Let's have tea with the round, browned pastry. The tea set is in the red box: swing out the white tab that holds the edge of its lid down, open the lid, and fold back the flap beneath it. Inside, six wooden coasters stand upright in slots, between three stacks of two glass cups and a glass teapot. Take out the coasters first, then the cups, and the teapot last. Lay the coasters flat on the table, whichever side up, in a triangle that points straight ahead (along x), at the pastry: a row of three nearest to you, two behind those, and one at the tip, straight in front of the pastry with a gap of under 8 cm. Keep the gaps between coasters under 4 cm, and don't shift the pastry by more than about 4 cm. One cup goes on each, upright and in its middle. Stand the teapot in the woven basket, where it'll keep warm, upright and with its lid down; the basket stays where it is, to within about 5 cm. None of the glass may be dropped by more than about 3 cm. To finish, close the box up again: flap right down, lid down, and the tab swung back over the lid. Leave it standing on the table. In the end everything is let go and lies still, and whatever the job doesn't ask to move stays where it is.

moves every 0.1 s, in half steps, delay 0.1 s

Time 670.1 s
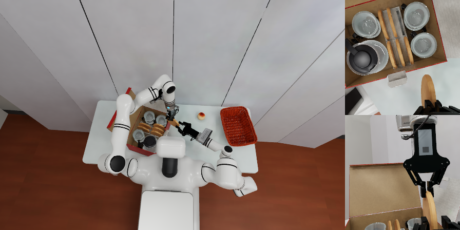C563 R509781381417509556556500583027e589757285 L502773386508600495556500583007e450694363

hold
hold
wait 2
R500502500500500500473
R500500500500500500473
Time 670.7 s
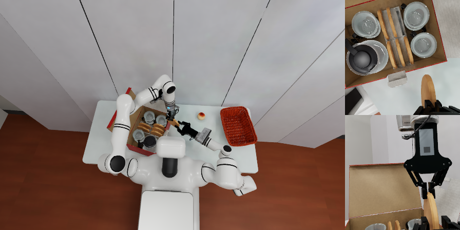C563 R508781381417509556556500583022e589757286 L502774386508600495556500583007e451694363

R500500500500500500484
R500500502500500500494
R500500502500500500494
R500500502500500500494
R502500500
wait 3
L496478500500500502517
L496456500500500502517
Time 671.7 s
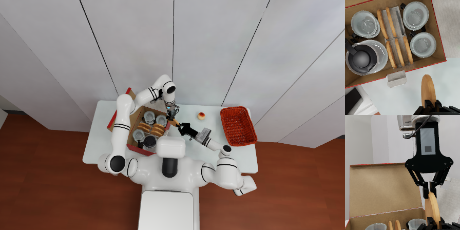C563 R508781381417509555555500583007e589758286 L502773385507600495556500583008e451694363

R502502504 L494440506502500500513
L495438512
R515498485 L477450523508504494500
R533496472 L464464530514510491500
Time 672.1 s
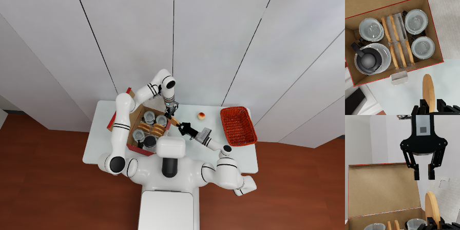C563 R509781381417509556556500583007e589757285 L500763386507600495557500582022e450689362

R539502478504500494494 L435468548518512491500
R533506486505500488494 L417466561520514491500
R532516498511500477494 L402464572521512489500
R536528506514500467494 L398464572521512489500
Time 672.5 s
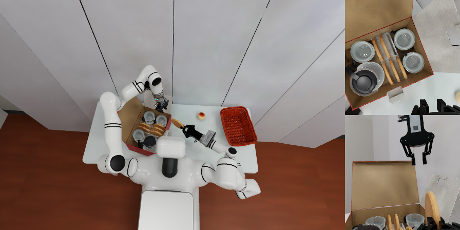C563 R517783378418514556555492583007e593754282 L484756396514599507567486572022e432686361

R547542513520500457494 L394464572521512489500
R555550519525498449494 L394464570521512489500
R561554525527498444494 L394464568521512489500
R562554527527498444494e506494500 L394464568521512489500e436512471
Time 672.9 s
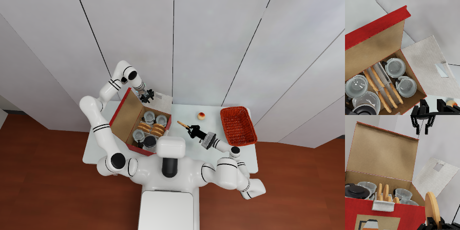C563 R526791381425529559549465580007e596751281 L466750407521596517574473562022e416685356

R564556527525500445494e498500496 L399466564520510491500e451514477
R561558525525500447494 L401472558518508493500
R559556523527498446494 L426476546514506493500
R559556523525500445494 L444480537510504493500
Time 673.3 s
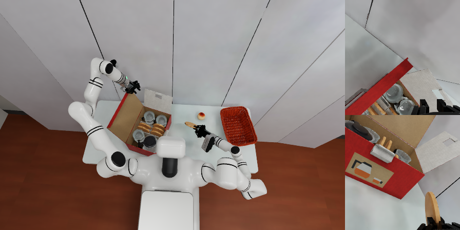C563 R539803386439545566527434570007e597751281 L448744419529592526578461550022e407687352

R557554523525502445494 L475488519506502496500
R555550523525500447494 L492494508
R545546518521500453494 L500496504
R535540514520502459494 L498496506
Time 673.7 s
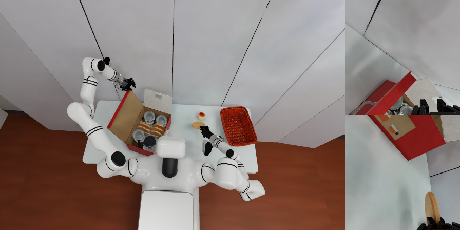C563 R551814391459553574497418557007e595752279 L443742422531591528578459547022e406687351

R521538509514500471494 L498496506
R510542505507500484494 L498496504
R504540506504502494494 L498498502
R502538506
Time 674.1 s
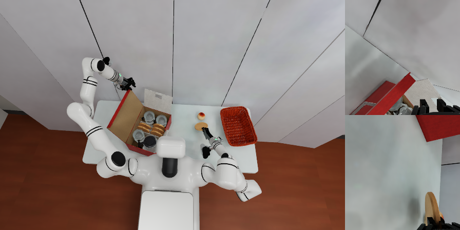C563 R555823392469554579481416550007e592754280 L443742422531590529578458547022e406687351

R502520504e534484538
R498504504e534482532
R496498502500502508494e538478530
R500500502498504504494e536478528
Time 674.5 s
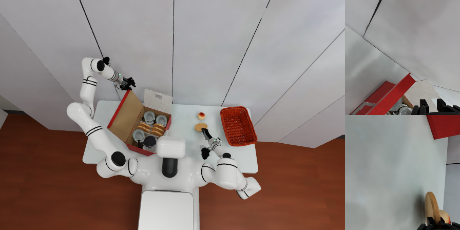C563 R555827392469552579479415548007e593754283 L443742422531590529577458547022e405687351

R504502502496504504494e531482524
R500502500496504506494e523486519
R500498502498504506494e517490515
Re513492511
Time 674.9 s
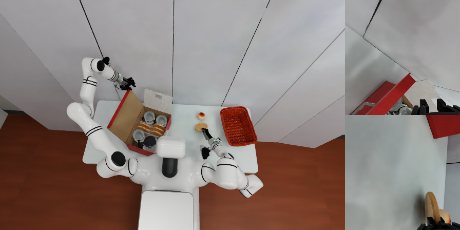C563 R556827392470553579481415550007e596753284 L443742422531590529577458547022e405687351

Re513492511
Re513492511
R498512498500492500522
R498526496500486500522
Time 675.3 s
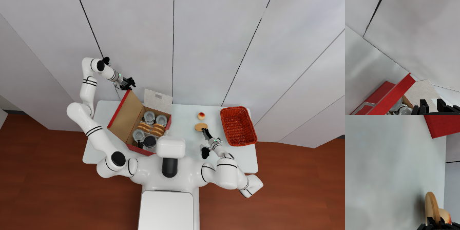C563 R556827392469553579481415550009e596752285 L443742422531590529577458547022e405687351

R507520488500480498517
R505506480502478500500
R514490469502470498500e535470514
R516480461500462500500e537464518
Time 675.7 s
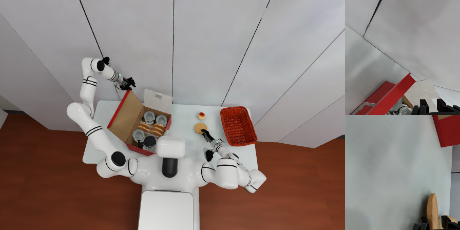C563 R556830387456553573474415546028e602747292 L443742422531590529577458547022e405687351

R510464467498454496500
R501450476492452496500
R475440491478460493500
R462444500461472488500e542388612
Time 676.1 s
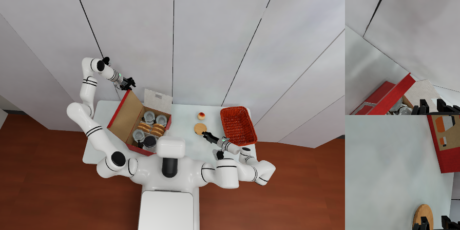C563 R555823380438560550461420546028e610734304 L443742422531590529577458547022e405687351

R449438511457476486500e513380633
R453442513459474484500
R441442513467488490500
R433444514473504491500
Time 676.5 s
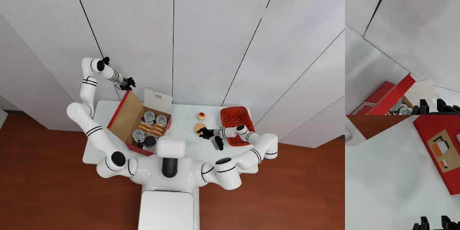C563 R546814380437575523450439562028e612715324 L443742422531590529577458547022e405687351

R414448501474524493500
R398442506478538493500e440410569
R382436503478542493500e424418568
R376436501475544491500
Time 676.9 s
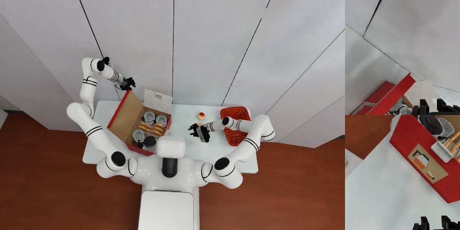C563 R530805379445581518464457583028e602699339 L443742422531590529577458547022e405687351

R353432494467554492500e376426573
R325422492462566492500e346426577
R311432492459572490500e326446576
R305446493459576488500e314470570
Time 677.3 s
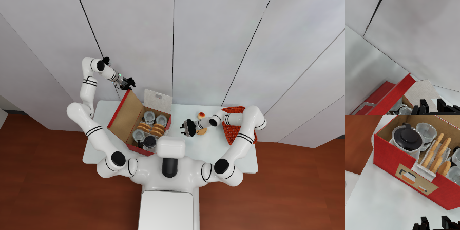C563 R512798378452587515486476596028e586692349 L443742422531590529577458547022e405687351

R315484494463576486500e311508560
R335520491467568488500e320542546
R379546483475548489500e363562528
R428556474484522493500
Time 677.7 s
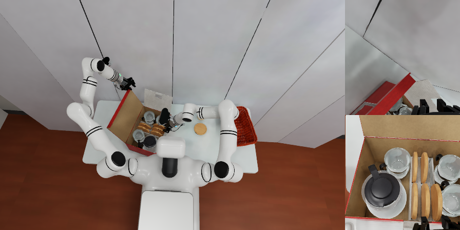C563 R486797379463592514526495597028e564693357 L443742422531590529577458547022e405687351

R479536487490510495500
R489512491
hold
hold
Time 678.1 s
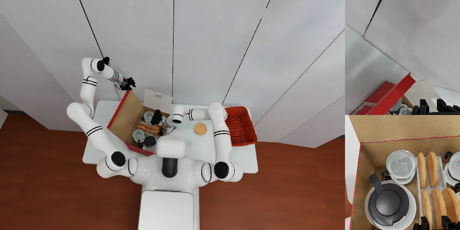C563 R481803377466593511532500595028e554700358 L443742422531590529577458547022e405687351

hold
R492522500500500500492
R484544503500500500492
R482552499500498500495
R482548499e492564494
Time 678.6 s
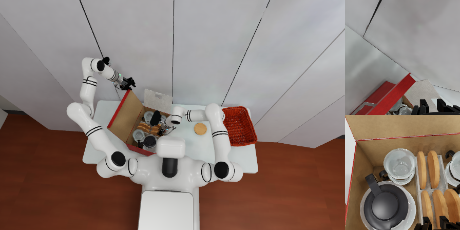C563 R479808378466593512532500595021e552704358 L443742422531590529577458547022e405687351

R490528499e502548496
R502516492
R502504496
hold
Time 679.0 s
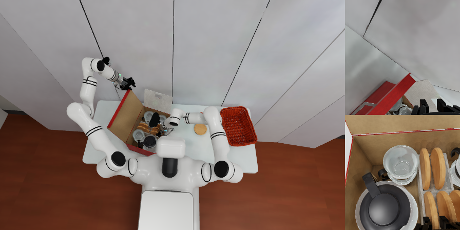C563 R477812378466593512532500595020e551711357 L443742422531590529577458547022e405687351

hold
R500500498500500500480
R500500500500500500480
R500500500500500500490
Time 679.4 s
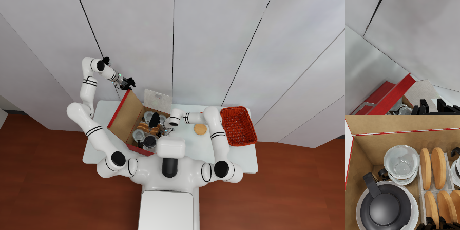C563 R477813377466593512532500595009e551711357 L443742422531590529577458547022e405687351

R500500502500500500494
R500500500500500500494
R500500500500500500494
hold
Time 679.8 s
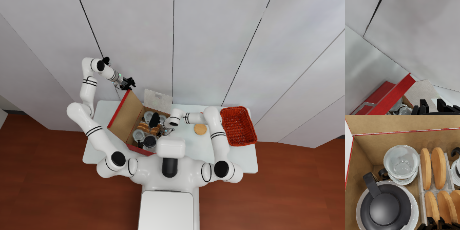C563 R477813377466593511532500595007e552709357 L443742422531590529577458547022e405687351

hold
R500478500
R500454500
R498426504
R500416504e518458503
R502410506e520458501
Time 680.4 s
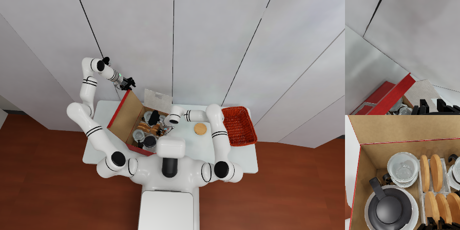C563 R476800377466593511532500595007e554703358 L443742422531590529577458547022e405687351

R508414506
R521432511506492502494
R531448516512484505494
R564464529516478507494
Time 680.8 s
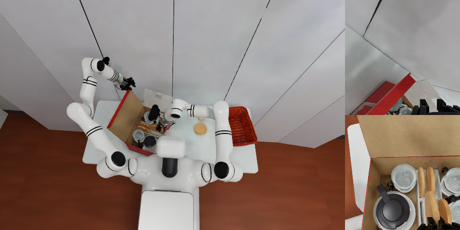C563 R480787378464592512526497597007e562697357 L443742422531590529577458547022e405687351

R584464539523470509494
R611484550527468511494
R617500552529466512494
R625534543529468510494
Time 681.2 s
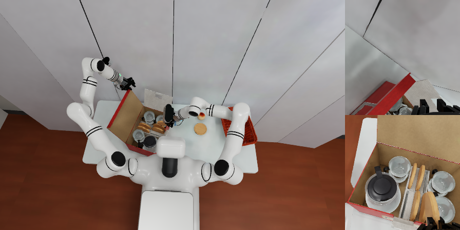C563 R498783386453586518498478598007e584699351 L443742422531590529577458547022e405687351

R618554532531470510494
R609578510533472508494e599588412
R598588497536476508494e583598399
R592594469542478506494
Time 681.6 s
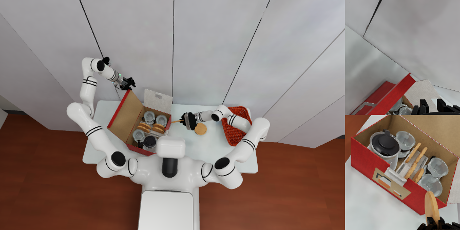C563 R519795390442577528475452584007e604713334 L443742422531590529577458547022e405687351

R584588455542480504494
R550554465524490503494
R544546460524496503494
R527524474524494501494
